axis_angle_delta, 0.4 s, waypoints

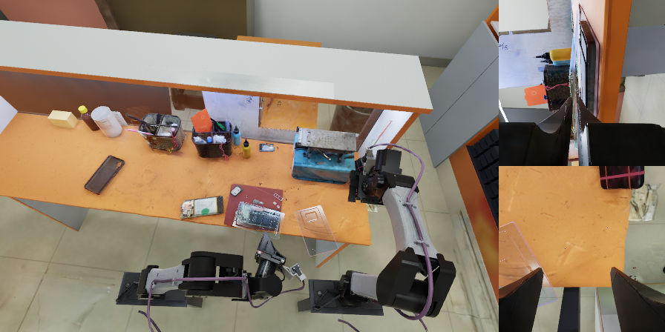R 287 -361 132, 40 -3 -91, -9 -100 0, 65. L 177 -53 29, 94 -32 -13, -12 5 -99, 4. Camera -81 -6 955, 51 2 -86, 4 -100 -1

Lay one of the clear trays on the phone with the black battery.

right position: 0.0 0.0 0.0; gripper: 6.4
left position: 1.0 0.4 -0.2; rotation: 0.03 -0.43 0.90 7.3; gripper: 0.0
